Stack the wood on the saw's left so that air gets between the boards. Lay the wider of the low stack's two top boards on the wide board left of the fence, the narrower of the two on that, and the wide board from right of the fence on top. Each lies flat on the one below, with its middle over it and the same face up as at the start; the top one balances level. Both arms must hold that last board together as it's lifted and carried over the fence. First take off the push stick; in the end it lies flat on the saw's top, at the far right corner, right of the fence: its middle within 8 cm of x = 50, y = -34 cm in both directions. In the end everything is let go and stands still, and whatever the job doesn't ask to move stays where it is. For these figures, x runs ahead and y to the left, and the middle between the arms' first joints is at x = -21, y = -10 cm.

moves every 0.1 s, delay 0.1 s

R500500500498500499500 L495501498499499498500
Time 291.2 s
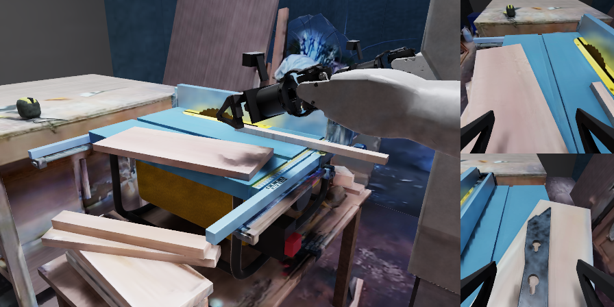C521 R579547526430537562565496576089e696536419 L501548434431536563568500573089e624536333

R499501501497500498500 L491503495499499496500
R498500502493500496480 L480503492498497493500
R497500503490500494480 L470505487496496491500
R496498504489500494490 L465504487496496490500e468512513
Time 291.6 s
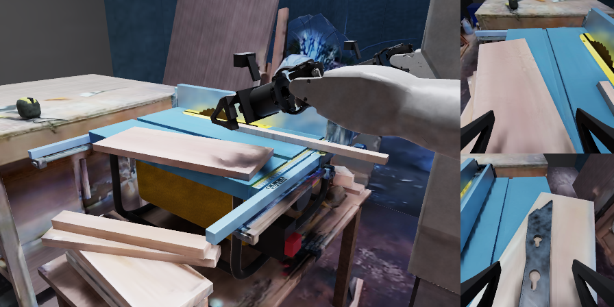C521 R579549526433545558565499576073e694537420 L496549431432543560566498575089e620537335

R496498504489499494500 L465503488496496489500
R497498504491499495500e490507518 L469503489496496491500
R497498504491500495500 L468502488496496491500
R498500504490500494500 L468505489496496489500
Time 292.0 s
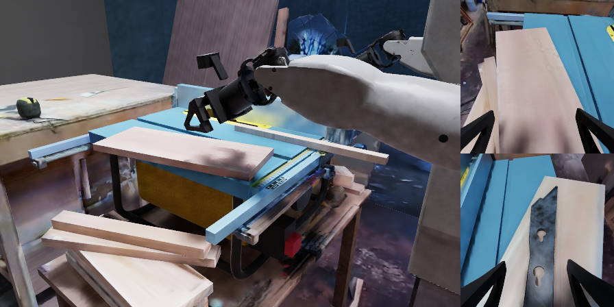C521 R578549527436560549564506576068e689540426 L483551425436556553560494580089e608541340

R497499505491500494500 L471505490497496490500
R498500506491498492500e555485606 L468501489497496492500e431492455
R501503507488498489500e553477618 L467503486495497490500
R501504505486498489500e548471622 L467508482493497489500e406472425
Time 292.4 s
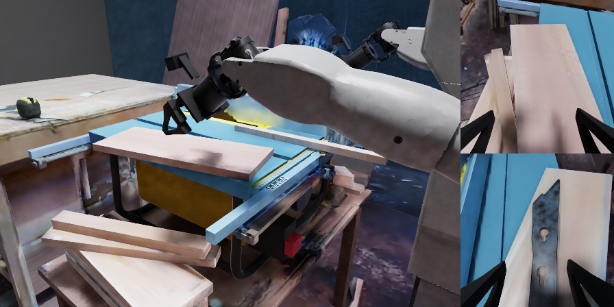C521 R576547527438566543565512575068e693540441 L473552422439564548554489583089e595543340

R501504505483498487500e540466625 L458510477491495486500e395464429
R503506507481498484500e531462626 L449509473490494483500e387457435
R505507507481498484500e523462617 L447508472490494483500e390455444
R505506509480498483500e515460612 L441509468489493481500e387449450
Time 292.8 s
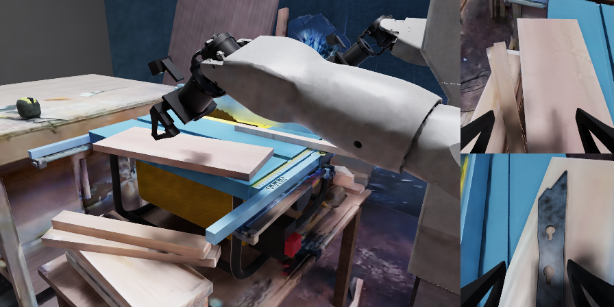C521 R574547527441574533564518575068e700535465 L466554419445571544551487585089e576537326

R506505510479498482500e507460604 L436509464488491480500e387444457
R507504511481498483500e509448608 L436507464488491480500e395444465
R506502512483499483500e512426623 L433507462488491479500e396440472
R507502512483499483500e510412626 L430507460487490479500e399438479
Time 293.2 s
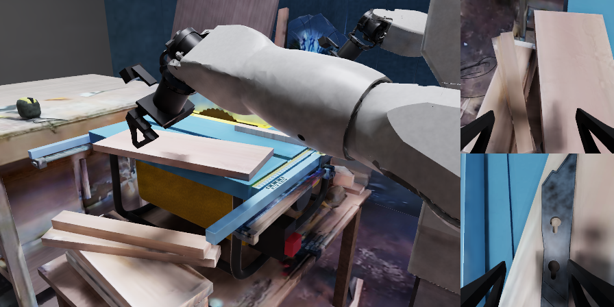C521 R572549526448583520564523573068e702528485 L457557415453579539547485587089e559530319

R510503513485500484500e507409617 L436505463489490482500e412442485
R513507518489503483500e503409608 L438512465489490482500e421447494
R515511522494504483500e499410599 L442518467489490482500e429452503
R517509524497505485500e499419582 L455513474492492488500e446460502
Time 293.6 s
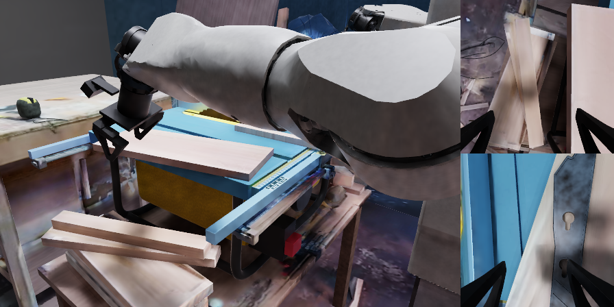C521 R569550524454588508562526574068e702514507 L443563408468591527537486592089e536517316

R518513525504506487500e498433564 L465519482493493489500e460472509
R518517525510507488500e496439555 L475526489495494490500e472485517
R516515523512507491500e496450543 L483520496497496494500
R514513520513506493500e495455536 L494524502499497494500
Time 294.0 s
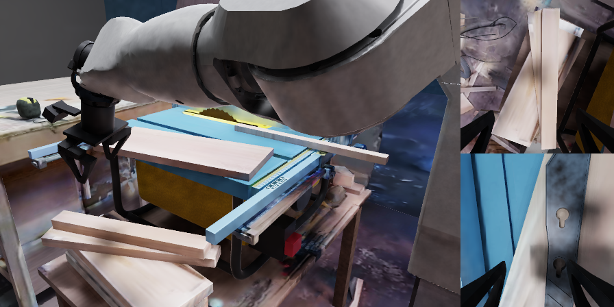C521 R571554526462592512566518573068e700501521 L432572402478596517527490596089e524509320

R511511518513505495500e492458533 L497532504498498494500e489498516
R508506517512504497500e493466526 L500529504499498494500e487493510
R505502516510503498500e495474519 L498524503500498497500
R504499514507502499500e496482513 L492520501
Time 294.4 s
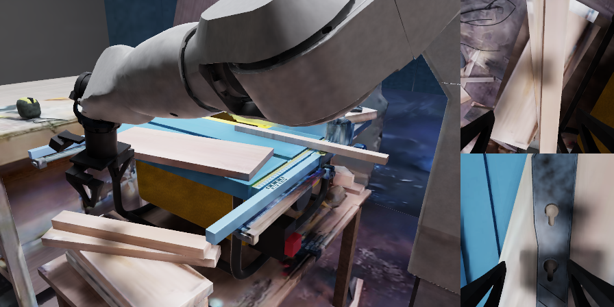C521 R573558527467592521569509572068e698493528 L435585404486598515526489596089e520509325

R501496513505501500500 L495520500e492495506
R500496510503501500500 L505523505e491493504
R502500505 L504519504
R503502503 L495513500
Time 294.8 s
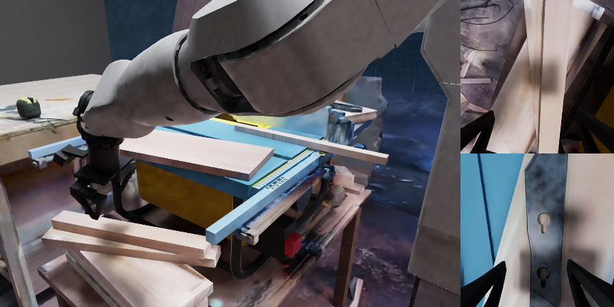C521 R573557529466591525569506572068e697489531 L435593405486598515525489596089e518508326

R503502502e499491505 L496510501e492494505
R503502502e499490506 L500508502e490490502
R501497505 L500506501
R499496506 L495503501
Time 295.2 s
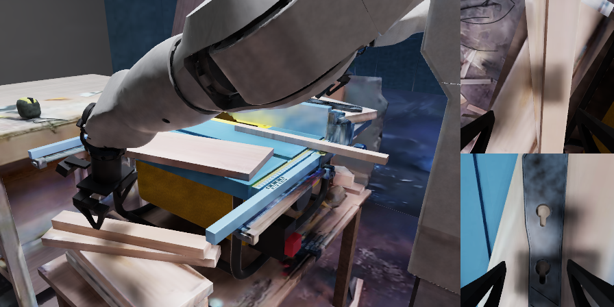C521 R573557530467591525570506571068e697488532 L435598406485598514525490596089e517507328

R501502500 L497505500
R501503498 L500507501e494494503
R501502499e498491506 L502508503e493493503
Re498490507 L500503502
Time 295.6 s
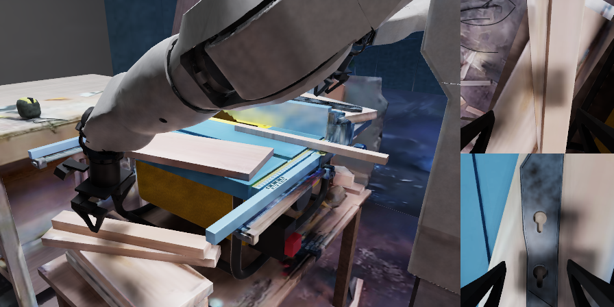C521 R574559529468591525570505571068e697486533 L436602406485598514526490596089e516506328

R499496503 L495498501
R497495504 L496499500
R501502498 Le495495501
R502504497 Le495495500
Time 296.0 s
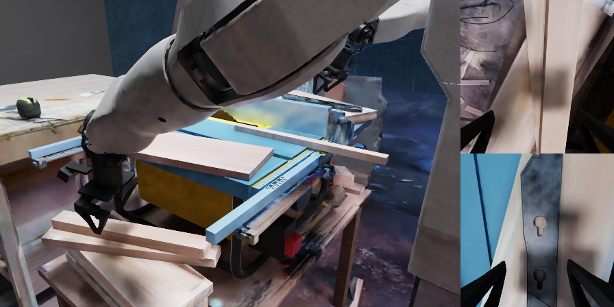C521 R573556531467591526570506571068e696485534 L435602406484598514525490596089e515505329

R501502498 L498498500
L497497500
hold
hold
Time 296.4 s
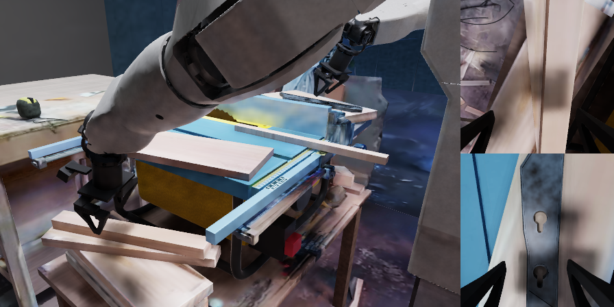C521 R573557530467591526570505571068e696485534 L434601406484598514525490596089e514504329

hold
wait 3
R500501500 L501502502
R500503501 L503503503
R501506502 L506506507
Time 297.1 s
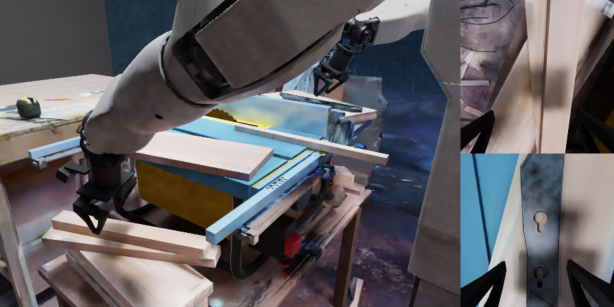C521 R573558530467591525570506571068e696485534 L434601406484598515524489596089e514504329

R502508503 L510509511
R502510503 L513513516e499503510
R502511502500501500500e497497503 L515516516e499504511
R502510501e497496503 L511517512
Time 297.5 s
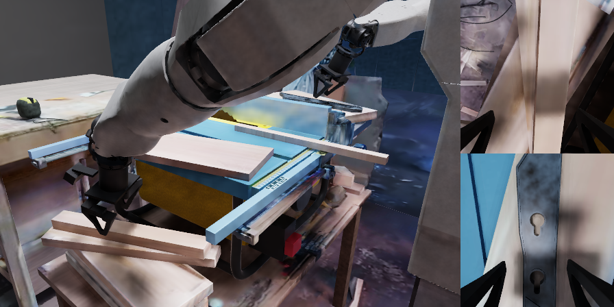C521 R574562531467591525571506571068e696484534 L439607409485598514525490596089e514506331

R499506502 L505515512
R495499506 L503520507
R498503503 L502522504
R499504500 L503522502
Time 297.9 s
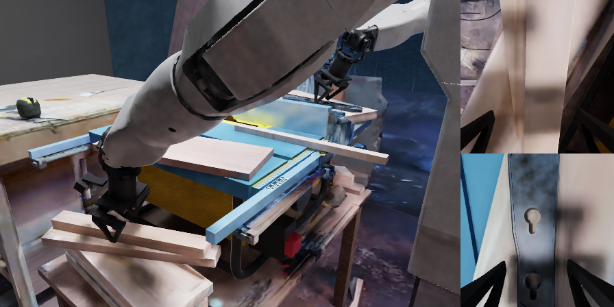C521 R575563532468591525571506570068e695484535 L439613412484598515524489596089e515508336

R499505500 L503520502
R499504499500500500460e496496503 L501515503
R499502498500500500460e496495504 L500512503
R497498501501500500460 L500508503e497499509
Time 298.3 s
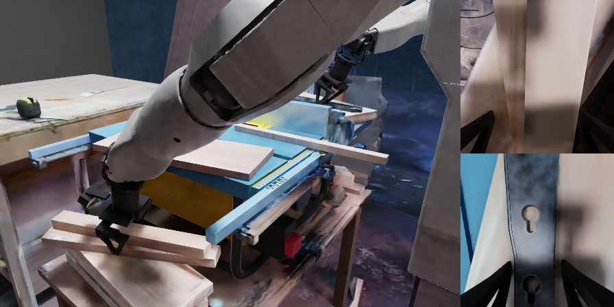C521 R575566531468591525571506570048e695484535 L440620412485598515524489596089e516511339

R496493505501500501460 L500506502e496498507
R498495503501499501460 L499502503
R498496502501499501460 L497501502
R498494503e498492505 L499501502
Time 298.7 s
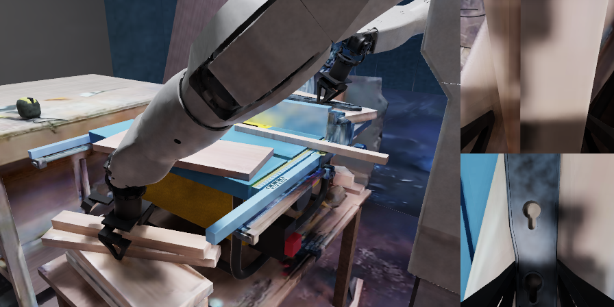C521 R575565531468591525571506570042e695483536 L441623412485598515525489596089e515511341

R498491503e497490506
R493480507501499501490 L501500503500500499460
R490472511501498501490 L501500503500500499460
R483473514 L500500501499500500460
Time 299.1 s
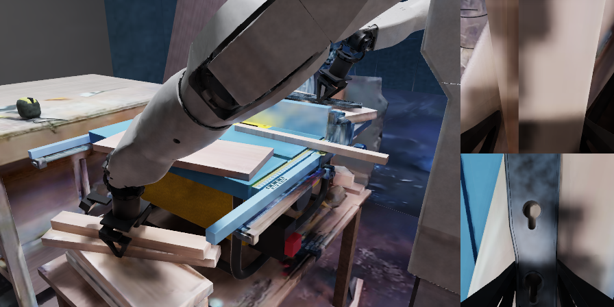C521 R574561532468591524570506571042e693480537 L440622413485598515524489596054e515511342

R476477517 L501501499499500500460
R467485517 L501500500500500500460e496495500
R461492514501502501490 L500500500500500500460e495495500
R462496511500503501490
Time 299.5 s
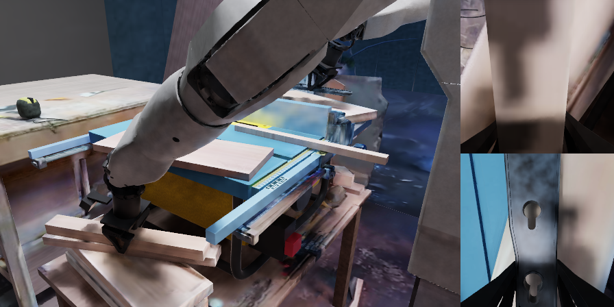C521 R564555539468591526571505570042e687480539 L440622413485598514524490597054e515510342

R462498509500503501490 L500498500
R461498512500503501490e463505505 L501497500
R460498512500503501490e460503506 L500497499
R469494509 L499497500
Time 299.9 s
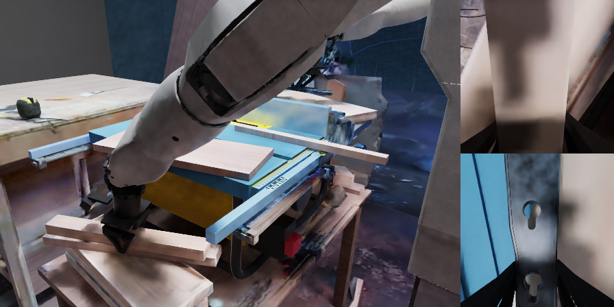C521 R553556542470592526574505567042e676483540 L440622413485598514524490597054e514510342

R468493510502503501490 L498493498500501500490
R467498511501504500490 L498487498500502500490
R459497516501504501490 L496483498500503500490
R465491510501502502490 L493486499
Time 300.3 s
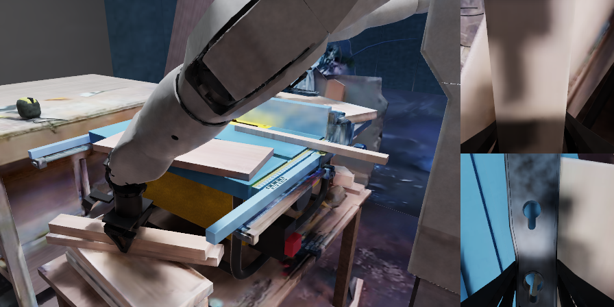C521 R541557548472592528578504563042e663483541 L442620412487598514527490596054e514508339

R469494508501502501490 L491481498501504501490
R468498509500503501490 L491474498501506501490
R462499515501505501490 L490469497501508501490
R470497507 L487476497501505502490e487479489
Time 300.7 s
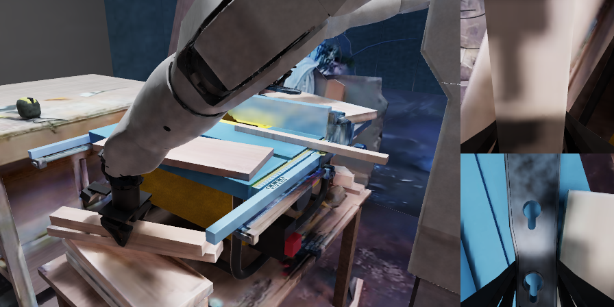C521 R531556552472591530580505560042e652483541 L442615410489598515533490594054e512505336

R471496505500502501490 L487472495501507502490e486475487
R469498506500502500490 L486462496501510501490
R470499510501503500490 L487460497502510501490
R475496505 L482458494501509503490
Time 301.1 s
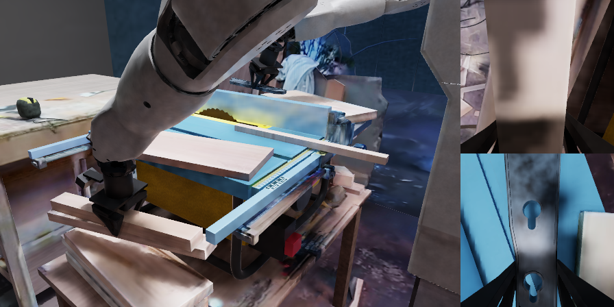C521 R519557556474591532583505556042e641484539 L439604408491598517546489588054e508497329

R482497501 L485459492501511502490
R487498502500501500490 L490464493501510500490
R492498502 L491463495501507501490
R495497500 L491459497501505501490e489469486
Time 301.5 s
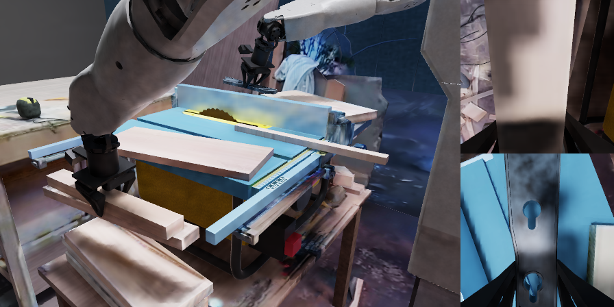C521 R515557557474591532583505555042e636484538 L436591405492598517557490582054e505488324

R497497500 L494462500502505500490e489470489
R498497499 L492457502502502501490
R498497499 L491454503
R498498500 L493458503
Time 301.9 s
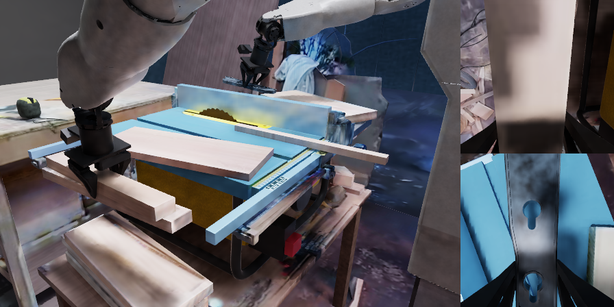C521 R514556557474591532584505555042e635484537 L435578404492598518561491579054e503480319

L497467502
L499475501e495480494
L499479502e494480496
L495477503
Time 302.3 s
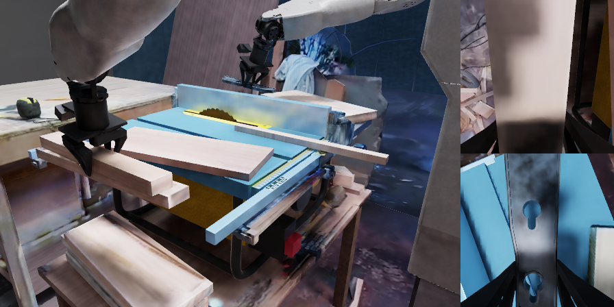C521 R514556556474591532583505555042e635484537 L436571404493598517561490579054e502476317

L493477504
L494483503
L498488501
L500490500e496486499
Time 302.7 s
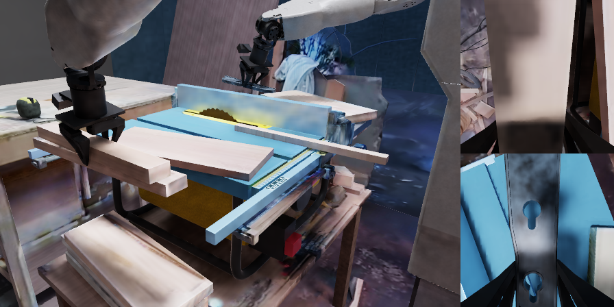C521 R514556556474591532583505555042e635484537 L435565405492598518561491579054e501471316

L499488501e495484499
L494482504
L492482505503499501490
L493488504
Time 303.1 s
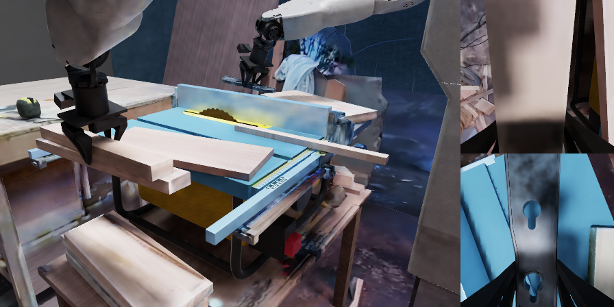C521 R514556557474591532583505555042e635484537 L436563404493598517561491579054e500469315

L498495501
L499498500e497491500
L499498500e497491500
L496493503
